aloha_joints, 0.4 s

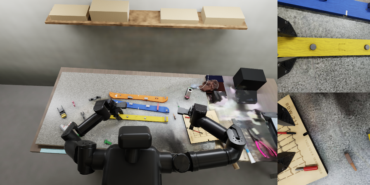R joints 76 -99 -59 -121 -11 55 61, 357 -433 74, -2 -10 -99, 96 -28 1, 57. L joints -35 41 -47 -107 -19 45 -78, 429 138 18, 0 -34 -94, -100 2 -1, 44. Camera -151 -37 1344, 53 2 -85, 5 -100 0
[-0.610, 0.723, -0.826, -1.872, -0.327, 0.778, -1.362, 0.42, 1.322, -1.734, -1.023, -2.111, -0.190, 0.966, 1.065, 0.55]

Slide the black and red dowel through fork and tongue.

[-0.610, 0.723, -0.826, -1.872, -0.327, 0.778, -1.362, 0.00, 1.292, -1.648, -0.989, -2.126, -0.173, 0.929, 1.083, 0.56]
